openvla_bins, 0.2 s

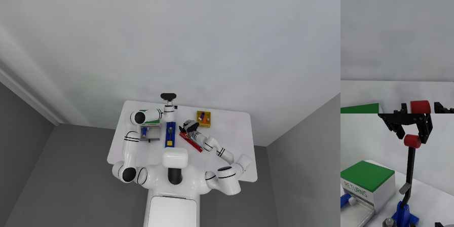R 95 96 1355, -43 -28 86, 84 -46 27, 35. L 9 -53 1313, 4 -14 99, 100 6 -4, 49. Camera 1379, 0 -51 -86

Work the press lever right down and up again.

128 128 128 128 128 128 143 128 127 133 128 127 128 200
